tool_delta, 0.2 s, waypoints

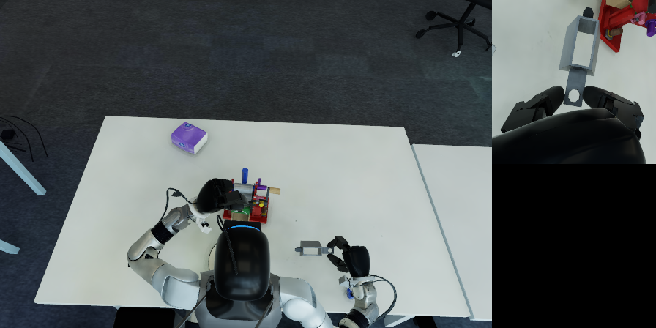R 301 956 317, -57 66 49, -13 -66 74, 22, tips -14 70 128, -14 100 126, -50 43 60. L 14 762 384, 94 32 9, 33 -94 -10, 26, tips 7 65 124, 9 99 131, 45 40 55. Camera 1053, 2 83 56, 100 -3 0

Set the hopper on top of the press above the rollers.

R510511494494513495478t500500500i500500500m500500500 L500500500500500500497t500499500i500500500m500500500
